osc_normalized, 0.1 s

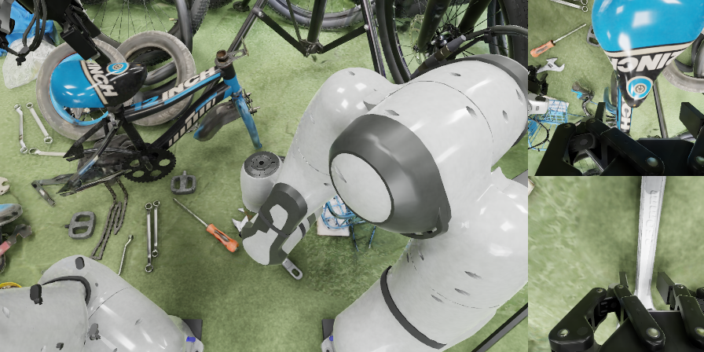R 279 -1 19, 1 0 -100, -68 73 0, 43. L 499 325 451, 18 -29 -94, 91 41 5, 89. Camera -108 -3 908, 54 0 -84, -1 -100 0

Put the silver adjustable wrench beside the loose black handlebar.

[-0.001, 0.000, -0.005, 0.000, 0.000, 0.000, 0.04, 0.000, 0.000, 0.000, 0.000, 0.000, 0.000, -1.00]
